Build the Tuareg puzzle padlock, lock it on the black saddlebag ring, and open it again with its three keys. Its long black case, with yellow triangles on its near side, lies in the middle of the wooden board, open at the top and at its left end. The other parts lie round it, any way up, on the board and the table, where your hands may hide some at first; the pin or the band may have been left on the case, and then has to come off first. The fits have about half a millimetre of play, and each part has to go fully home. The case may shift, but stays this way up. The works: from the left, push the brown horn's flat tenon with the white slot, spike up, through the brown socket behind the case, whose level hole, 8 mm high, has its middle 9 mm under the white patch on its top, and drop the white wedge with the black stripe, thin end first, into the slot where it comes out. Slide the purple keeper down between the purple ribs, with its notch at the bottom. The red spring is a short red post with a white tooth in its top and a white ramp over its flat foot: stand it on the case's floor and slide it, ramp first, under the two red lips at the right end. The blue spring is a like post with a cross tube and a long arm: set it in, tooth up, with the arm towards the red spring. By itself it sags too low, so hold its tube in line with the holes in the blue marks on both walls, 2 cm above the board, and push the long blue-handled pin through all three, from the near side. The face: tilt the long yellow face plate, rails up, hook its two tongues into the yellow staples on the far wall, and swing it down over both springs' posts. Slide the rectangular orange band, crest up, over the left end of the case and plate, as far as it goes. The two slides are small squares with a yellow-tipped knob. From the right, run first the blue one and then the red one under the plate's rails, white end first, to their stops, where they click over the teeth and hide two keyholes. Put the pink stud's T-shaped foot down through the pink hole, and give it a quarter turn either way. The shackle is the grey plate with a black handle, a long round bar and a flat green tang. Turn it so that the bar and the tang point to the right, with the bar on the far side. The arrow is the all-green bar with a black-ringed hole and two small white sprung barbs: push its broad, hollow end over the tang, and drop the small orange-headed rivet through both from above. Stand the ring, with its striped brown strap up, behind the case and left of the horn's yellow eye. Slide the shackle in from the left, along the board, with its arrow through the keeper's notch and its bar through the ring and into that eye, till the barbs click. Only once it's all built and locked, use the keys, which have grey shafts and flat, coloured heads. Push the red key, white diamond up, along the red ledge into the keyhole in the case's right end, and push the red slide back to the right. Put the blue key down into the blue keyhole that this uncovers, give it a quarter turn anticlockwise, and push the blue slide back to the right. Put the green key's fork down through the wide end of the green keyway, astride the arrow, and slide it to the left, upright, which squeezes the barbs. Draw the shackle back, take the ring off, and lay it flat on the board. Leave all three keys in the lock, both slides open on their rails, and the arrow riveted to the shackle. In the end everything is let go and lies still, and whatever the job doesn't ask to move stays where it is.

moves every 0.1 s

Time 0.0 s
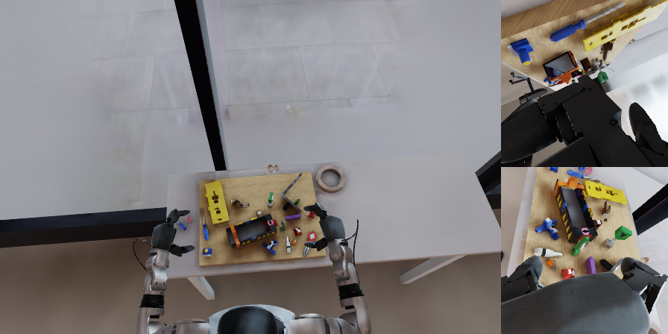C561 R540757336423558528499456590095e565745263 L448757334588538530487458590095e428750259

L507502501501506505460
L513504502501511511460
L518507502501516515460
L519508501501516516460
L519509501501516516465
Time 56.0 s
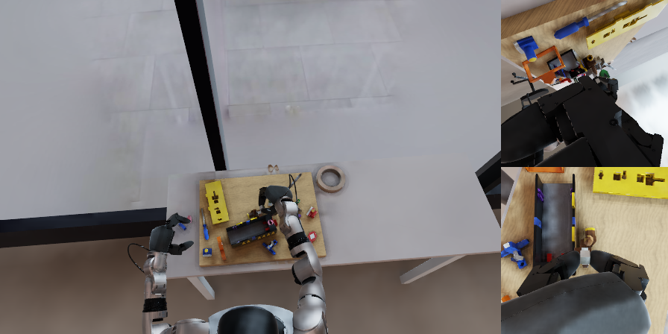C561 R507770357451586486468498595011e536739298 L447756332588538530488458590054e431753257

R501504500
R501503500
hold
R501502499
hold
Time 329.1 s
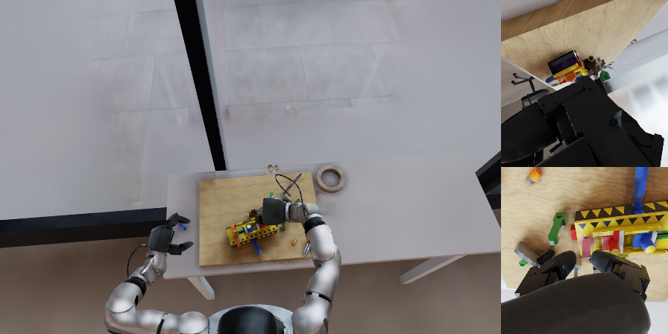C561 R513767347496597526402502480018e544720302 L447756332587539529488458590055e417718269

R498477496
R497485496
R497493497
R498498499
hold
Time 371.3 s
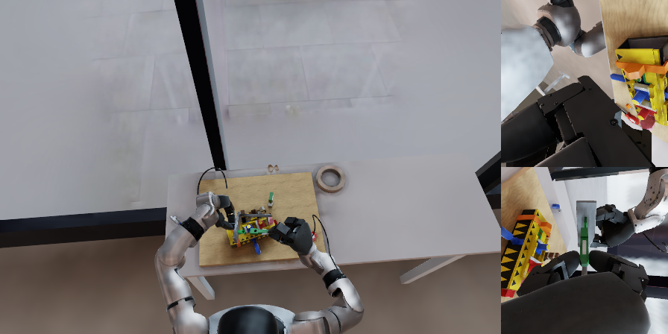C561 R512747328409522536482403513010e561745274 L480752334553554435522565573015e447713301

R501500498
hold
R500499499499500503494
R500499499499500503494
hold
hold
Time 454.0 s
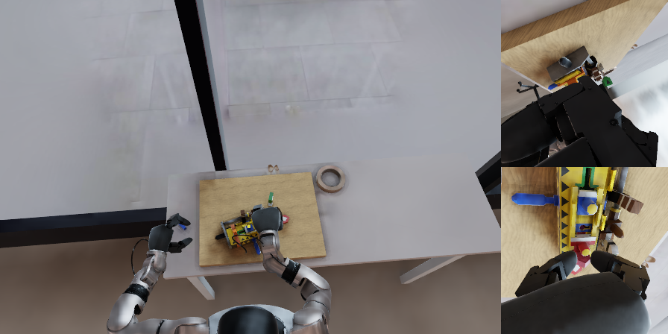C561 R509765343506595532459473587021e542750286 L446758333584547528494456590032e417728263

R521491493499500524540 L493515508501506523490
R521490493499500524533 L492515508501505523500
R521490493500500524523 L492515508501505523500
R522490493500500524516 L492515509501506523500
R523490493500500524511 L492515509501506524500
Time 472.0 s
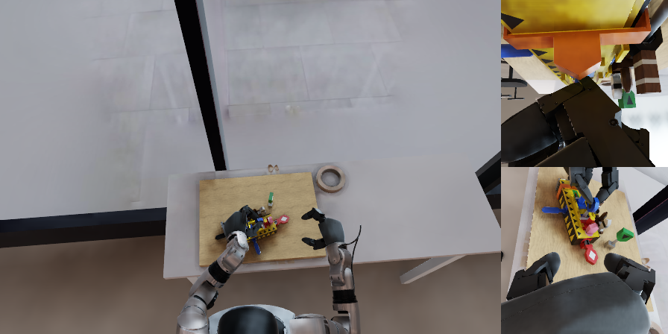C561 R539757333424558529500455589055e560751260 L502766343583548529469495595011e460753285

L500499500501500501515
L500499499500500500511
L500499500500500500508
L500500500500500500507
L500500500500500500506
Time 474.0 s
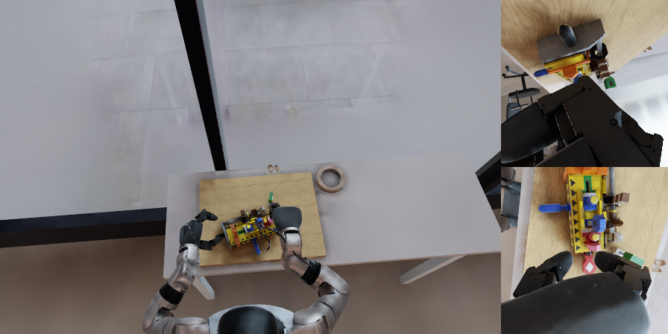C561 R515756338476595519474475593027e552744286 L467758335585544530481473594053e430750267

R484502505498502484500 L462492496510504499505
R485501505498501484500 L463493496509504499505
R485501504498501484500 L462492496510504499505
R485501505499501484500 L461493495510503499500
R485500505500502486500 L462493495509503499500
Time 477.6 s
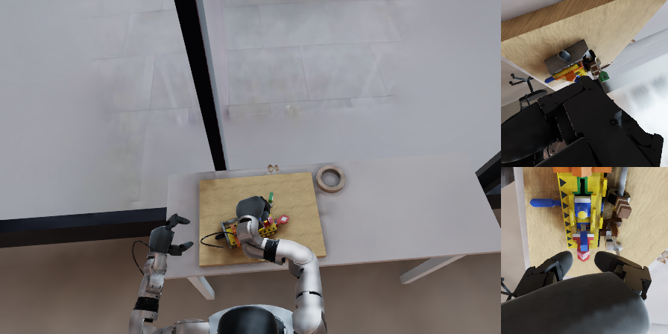C561 R501757344534594509467502594027e530732302 L447756331587538531487458590054e424745256

R500503499
R500503499
R501502499
R501502499
hold
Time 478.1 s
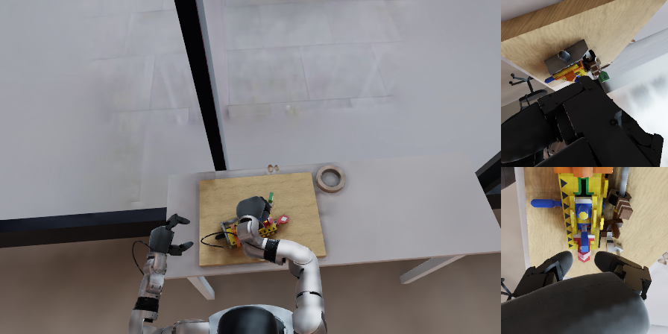C561 R501758344533594508467503594027e530732302 L447756331587538531487458590054e424745256

hold
hold
R501506500
R502512500
R502510500
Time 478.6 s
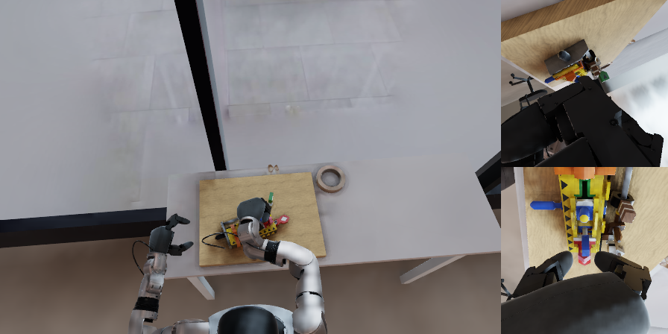C561 R502760344533594508467504594027e531733301 L447756331587538531487458590054e424745256

R502508501
R501508501
R502510500
R501506500
R501505501
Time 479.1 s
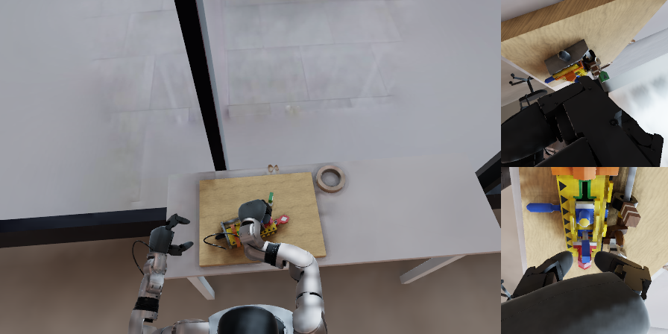C561 R502763344533594508467503594027e531736300 L447756331587538531487458590054e424745256

R501507501
R501508500
R501506500500500500487
R500504500500500500487
R500503500500500500479
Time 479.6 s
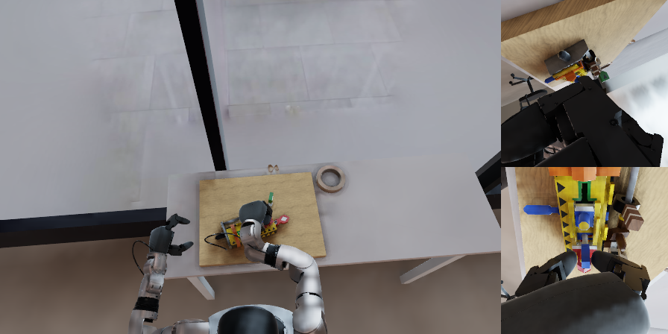C561 R503766344533594508467503594014e531737299 L447756331587538531487458590054e424745256

R500501500500500500484
R500500500500500500493
R500500500500500500495
R500500500500500500495
R500500500500500500495
R500501499
R501502498
R501502498
R500502498
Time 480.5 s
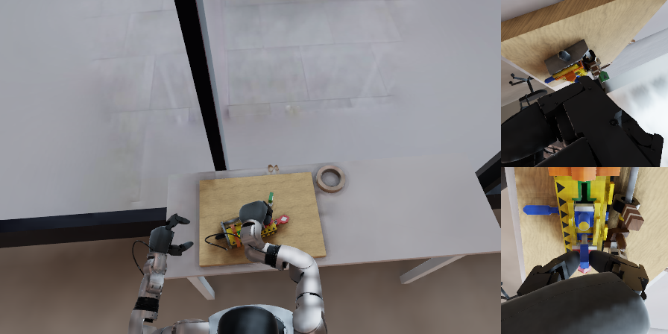C561 R503766344532594508467503594009e531737299 L447756331587538531487458590054e424745256

R500502499
hold
hold
R500502499
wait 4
R500501499499493499495
R500501499499486499495
R499501498498481499495
R499501499498480500495
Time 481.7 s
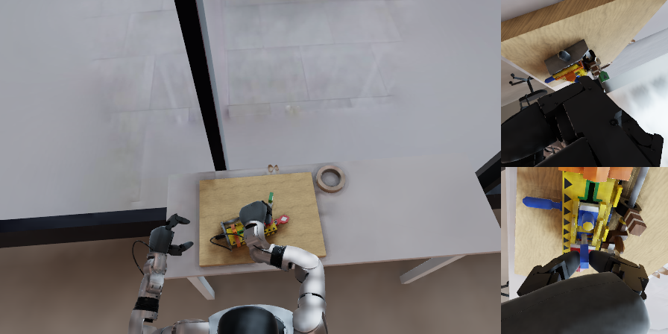C561 R503766344532594515452502588009e535737299 L447756331587538531487458590054e424745256

R498501499498480500495
R498501499498480501495
R498501498498480501495
R498501498498480501495
R498501498498487500495
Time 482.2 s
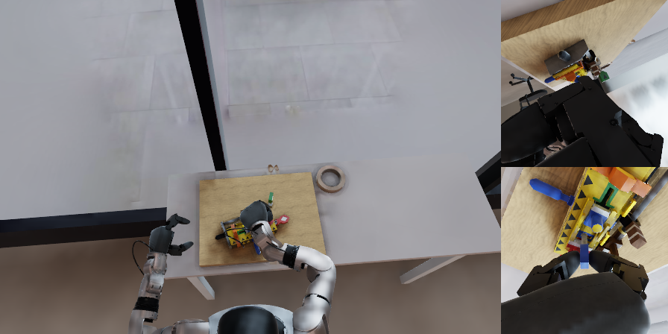C561 R503766344527593523429503570009e543736298 L447756331587538531487458590054e424745256

R499501498498494500495
hold
hold
hold
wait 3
R500501498498492501495
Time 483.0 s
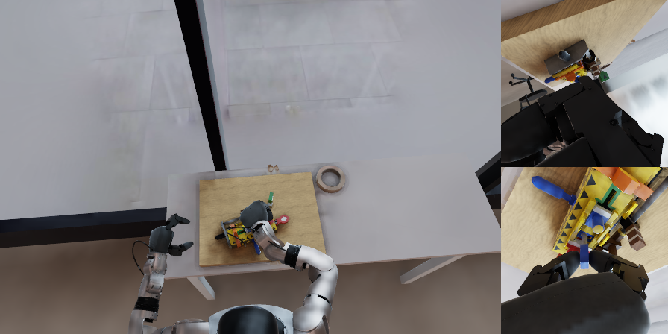C561 R503766344526593525426503567009e545735297 L447756331587538531487458590054e424745256

R499500499498484501495
R499501498497478500495
R499501498497477500495
R499501498497476500495
R499501498497477500495
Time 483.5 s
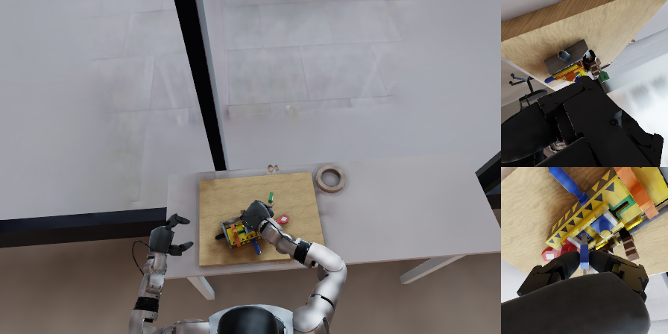C561 R502766344517593531408504540009e550731297 L447756331587538531487458590054e424745256

R499501498497477500495
R500501498498477499495
R500501498498485500495
R501501498498493500495
hold
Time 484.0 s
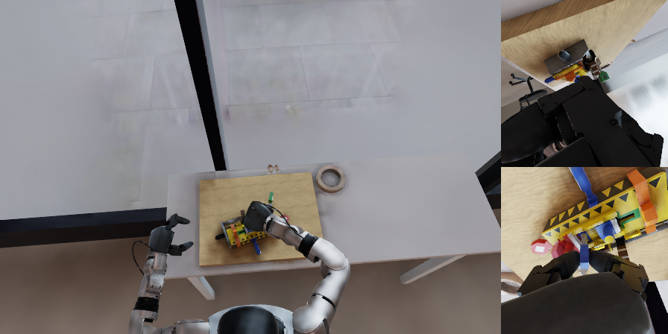C561 R502766344510594534402504517009e551728298 L447756331587538531487458590054e424745256

hold
hold
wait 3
R501500499498492500495
R501500499498484499495
R501500498498478499495
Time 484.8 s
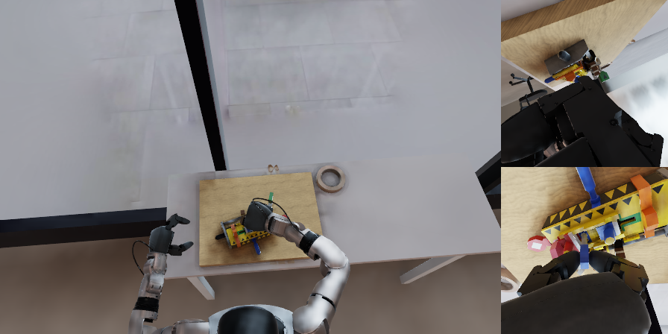C561 R502766344506594534400505505009e550726298 L447756331587538531487458590054e424745256

R501501498498477499495
R501501498498477499495
R502501498498477499495
R502501498498477499495
R502501498498477499495
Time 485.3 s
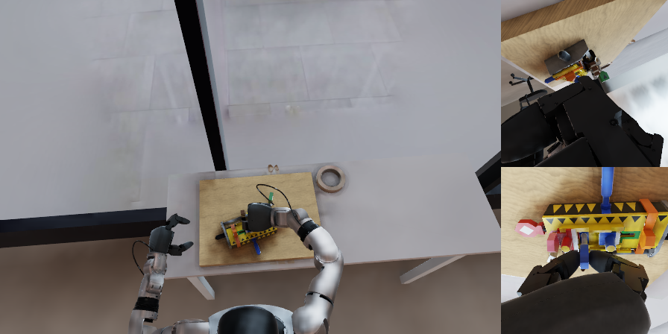C561 R501766344494594534405506469009e546721302 L447756331587538531487458590054e424745256

R503500499499486500495
R503501499499494500495
hold
hold
hold
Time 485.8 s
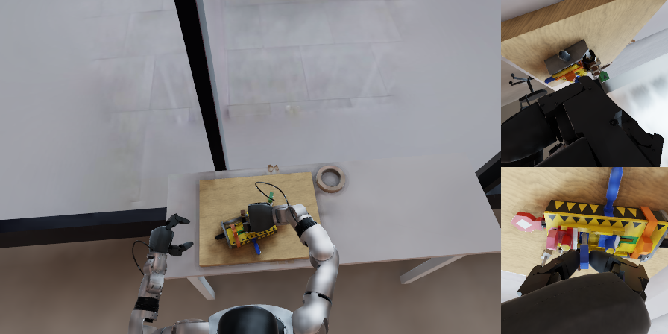C561 R502766344490594534408505460009e543720303 L447756331587538531487458590054e424745256

R501499500499500499522
R500497501499501499522
R500497501499501499515
R498493504501501502511
R497492504501501503508
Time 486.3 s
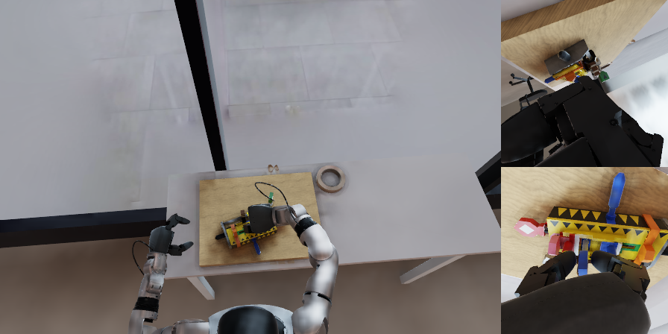C561 R503768343494595531409507459019e542720303 L447756331587538531487458590054e424745256

R497492504501501503507
R497492504501501503506
R497492504501501503505
R498493503501500502505
R498495502501500502505
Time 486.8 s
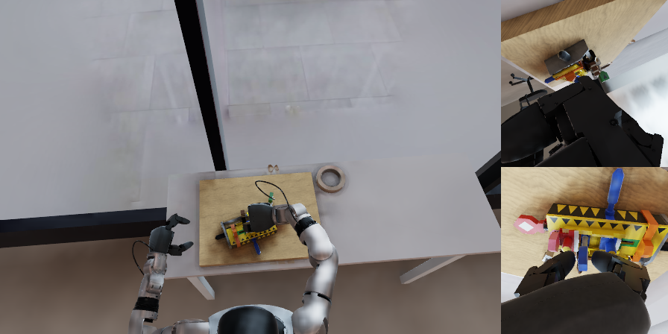C561 R502766343492595531409506460021e542720303 L447756331587538531487458590054e424745256

R499497501501500501505
R500499501501500501505
R500499501500500500505
R500500500500500500505
hold
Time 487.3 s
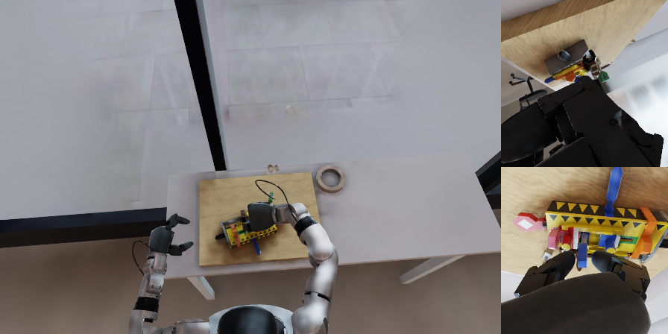C561 R502766344491594532408505460021e542719303 L447756331587538531487458590054e424745256

hold
hold
R501493499
R501484497
R499478495
R497476494
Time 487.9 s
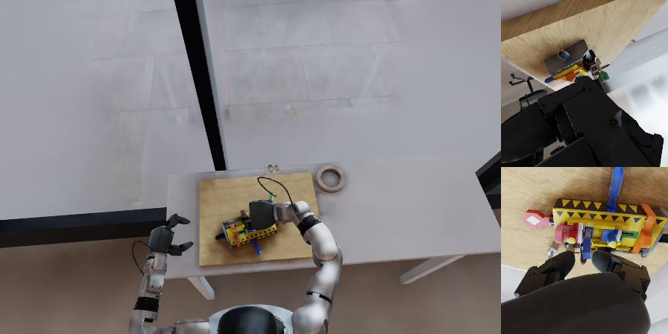C561 R503761343493594533408506461021e545717303 L447756331587538531487458590054e424745256

R497484496
R498492497
R498498499
R498498499
hold
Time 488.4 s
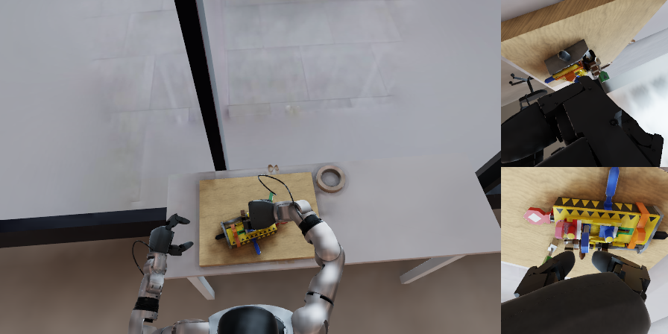C561 R503758342492594532408506460021e546715302 L447756331587538531487458590054e424745256

R499498500
hold
hold
hold
hold
R497502498500504494540
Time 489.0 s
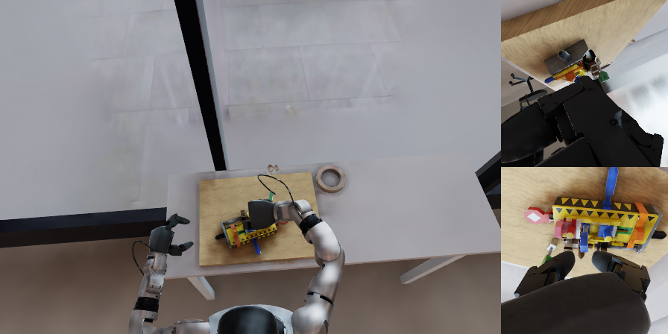C561 R502758342493594532408507461025e545715302 L447756331587538531487458590054e424745256

R495504496500509487540
R493505495500511483539
R493506495500512483527
R493507495500512483519
R495507495500512482513
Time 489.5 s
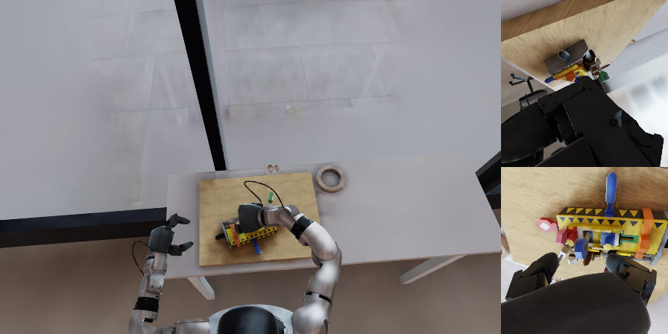C561 R499760340521592531408530476060e543716303 L447756331587538531487458590054e424745256

R497511496500509486509
R499514498499507490507
R501514499500505493506
R502511499499503495505
R504510500500502497505
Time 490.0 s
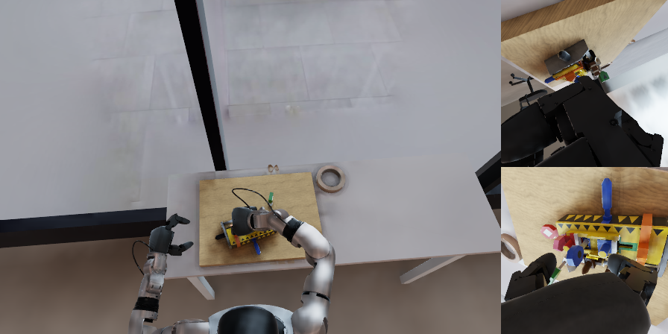C561 R498763339534589530410540482064e540717304 L447756331587538531487458590054e424745256

R503511500500501498505
R503512500500501499505
R502512500500501499505
R502512500
R502509501
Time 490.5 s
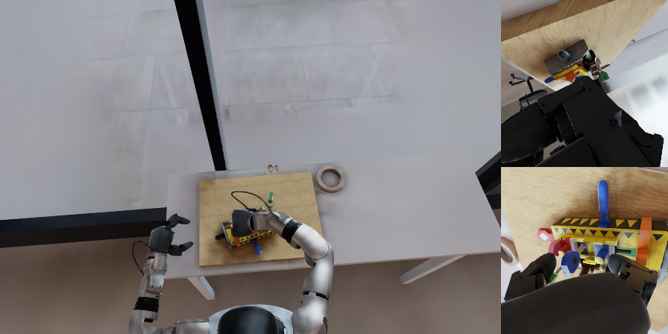C561 R498767339534589529410540483064e539719304 L447756331587538531487458590054e424745256

R503506501
R503505500
R503504499
R503504499
R503504500
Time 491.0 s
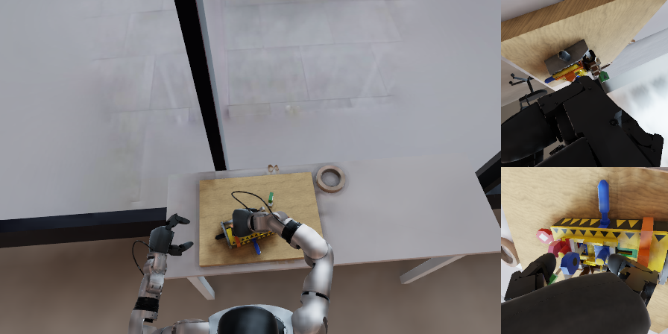C561 R498767339535589529410541483064e539719304 L447756331587538531487458590054e424745256

R502503500
R501502500
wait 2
R502500501
R505500501
R507500502
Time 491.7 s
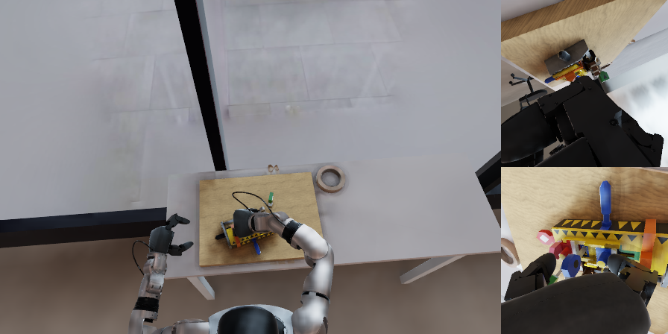C561 R499768340535589529410541483064e539719304 L447756331587538531487458590054e424745256

R508500502
R505500501
R503500501
hold
hold
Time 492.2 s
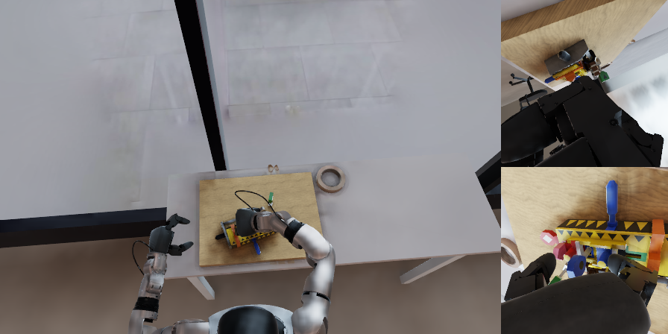C561 R501768340535589529410541483064e540719304 L447756331587538531487458590054e424745256

R503500501
R506500502
R508500502
R508500503
R505500502
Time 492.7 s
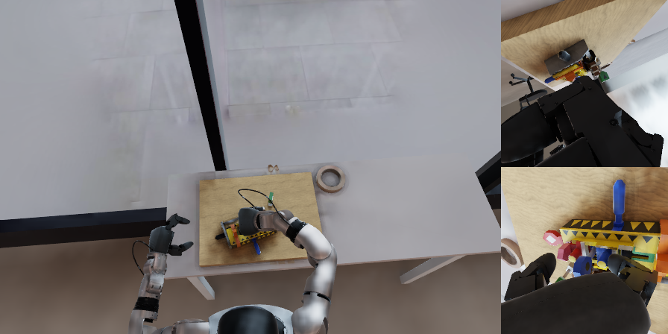C561 R503768341535589529410541483064e541719304 L447756331587538531487458590054e424745256

R503500501
hold
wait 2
R502499500
R503499501
hold
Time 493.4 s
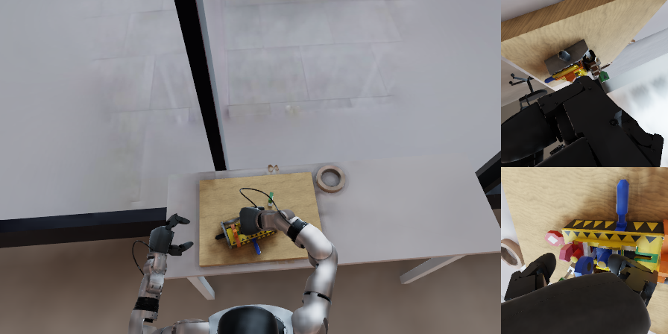C561 R504768341535589529410541483065e542719303 L447756331587538531487458590054e424745256

hold
hold
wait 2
R502500501500499500500
R502500501
R502499501
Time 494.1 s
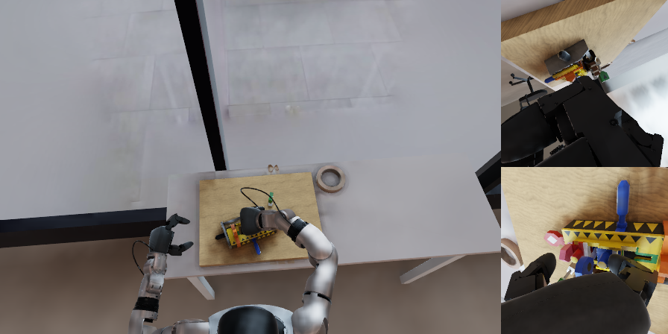C561 R504768341534589529410540482065e542718303 L447756331587538531487458590054e424745256

hold
hold
R499494500
R496489499
R496482499
R496477499
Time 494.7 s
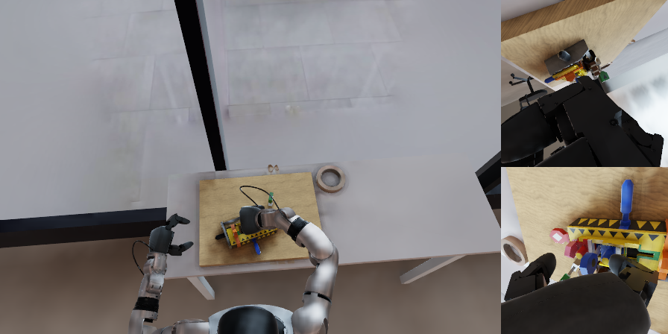C561 R504764341537588529411543483065e542717304 L447756331587538531487458590054e424745256

R496482499
R494491498
R493497497
R494498498
R494498498
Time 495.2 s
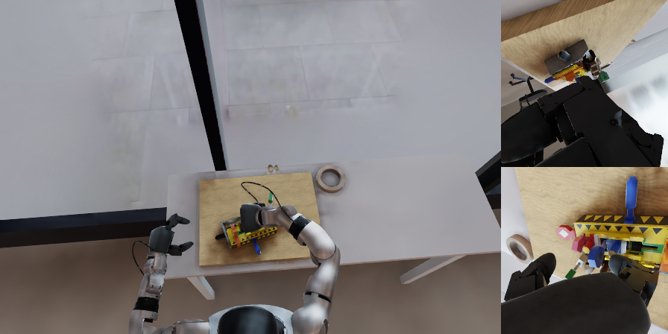C561 R505762341537588529411543483065e542715304 L447756331587538531487458590054e424745256

R494498499
R495499499
R497499499
R498499499
hold
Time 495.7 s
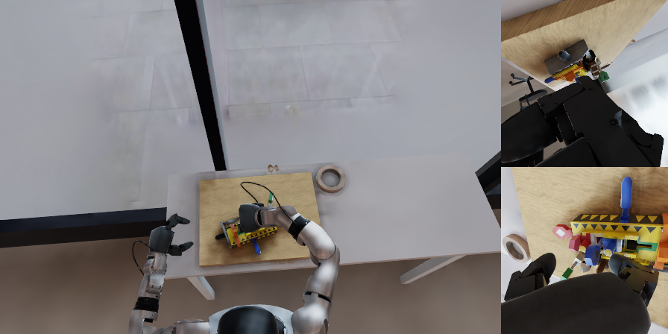C561 R503761341535589529411541482065e542715303 L447756331587538531487458590054e424745256

hold
hold
hold
R504489510504504504460
R508478519508508508460
R510479525511510512470
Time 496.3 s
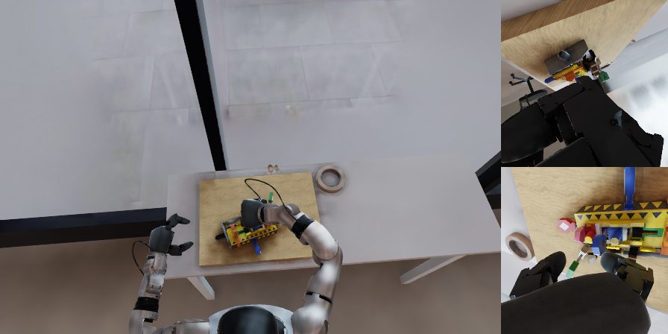C561 R505757345531589532407536489039e544714303 L447756331587538531487458590054e424745256

R510486526512510513485
R511494527512510513494
R513498527512510512500
R513500527512510512500
R513501526511510511500
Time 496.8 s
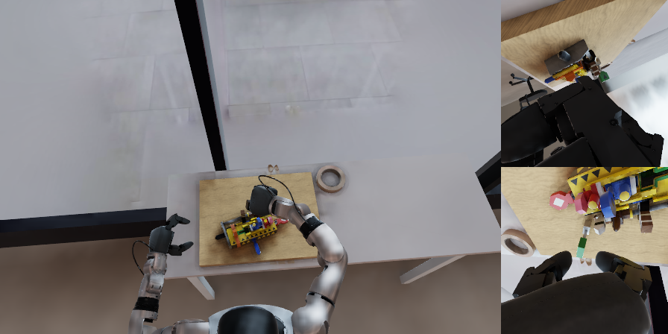C561 R509755356518588543402517508029e547716302 L447756331587538531487458590054e424745256

R510501519509507508500
R507505514506505506500
R506508511505504504500
R507510510504504503500
R506509508504503502500
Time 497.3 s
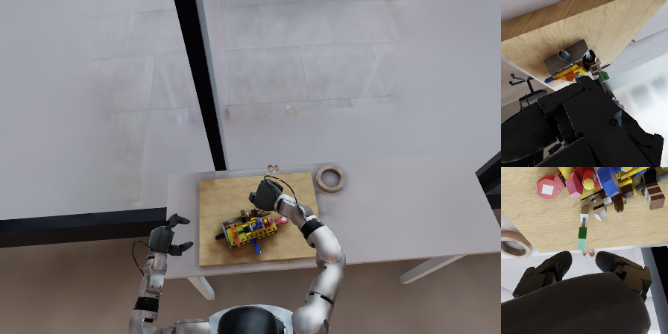C561 R511757361513586550401506516029e547720301 L447756331587538531487458590054e424745256

R505508507503503502500
R505508506502503502500
R505509506502503502500
R505508505502502502500
R504506503
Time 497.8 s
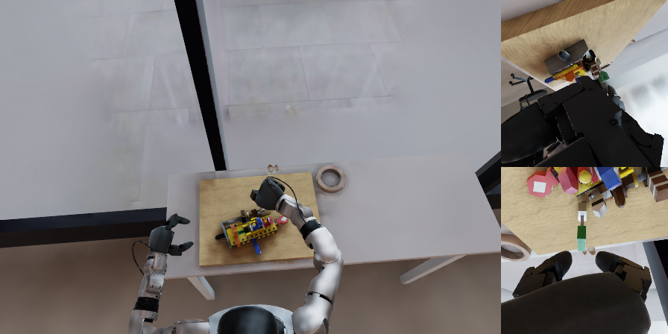C561 R512759364511585552402501519029e546722302 L447756331587538531487458590054e424745256

R504504501
R502504500
R502504500
R502504500
R502504499
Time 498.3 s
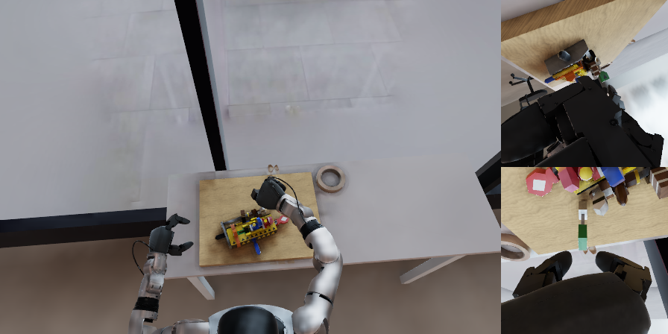C561 R512759364511584553402500520029e545723302 L447756331587538531487458590054e424745256

R501503499
R501502499
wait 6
R501506502
R501511503
R501509503
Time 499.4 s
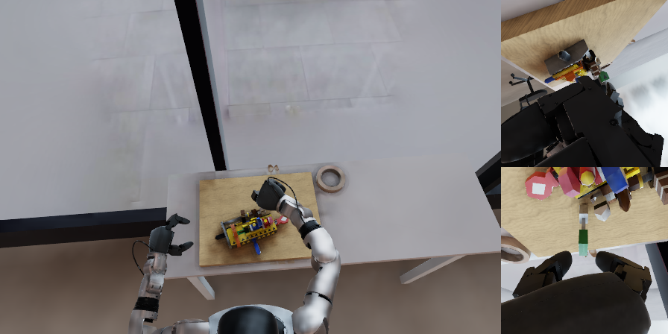C561 R513762365511584552402501520029e544724302 L447756331587538531487458590054e424745256

R502509503500501499500
R501509503
R500510503
R501506502
R501506501
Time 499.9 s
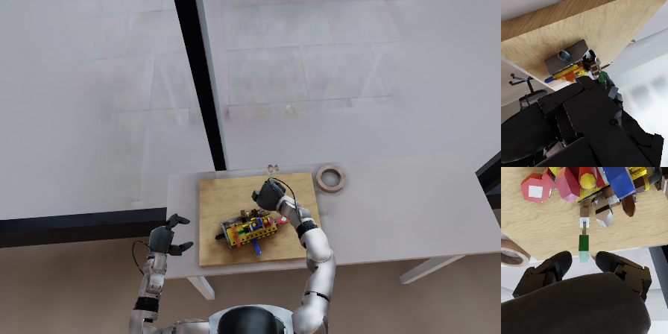C561 R513765366512584552402502521029e541725302 L447756331587538531487458590054e424745256

R500507501
R500508502
R501506501500500500487
R502505501500500500487
R500503500500500500477
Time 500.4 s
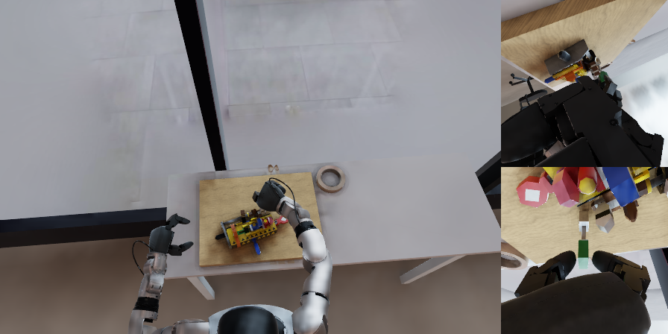C561 R513768366512584552402501521016e539727303 L447756331587538531487458590054e424745256

R500501500500500499482
R499500500500499499491
R500500500500500499493
R500500500500500499493
R499500499500499500493
